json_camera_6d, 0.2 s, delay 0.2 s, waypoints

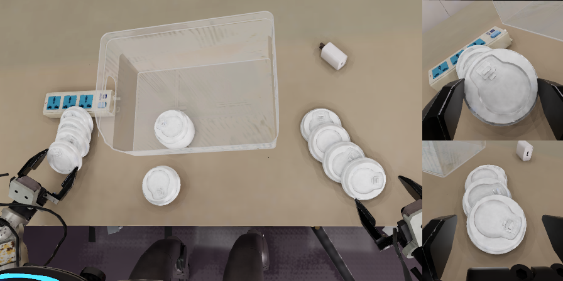R 292 90 589, -34 -68 65, 88 -48 -5, 81. L -329 47 746, 48 -79 38, 84 53 6, 70. Camera 705, -22 -26 -94
{"right": {"position": [0.292, 0.090, 0.589], "rotation": [-0.343, -0.557, -0.756, 0.877, -0.478, -0.046], "gripper": 0.081}, "left": {"position": [-0.329, 0.047, 0.746], "rotation": [0.248, -0.295, -0.923, 0.844, 0.533, 0.057], "gripper": 0.070}}

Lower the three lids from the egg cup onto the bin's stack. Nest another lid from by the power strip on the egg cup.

{"right": {"position": [0.292, 0.090, 0.589], "rotation": [-0.339, -0.558, -0.758, 0.880, -0.473, -0.045], "gripper": 0.082}, "left": {"position": [-0.283, 0.048, 0.684], "rotation": [0.390, -0.293, -0.873, 0.499, 0.864, -0.067], "gripper": 0.066}}
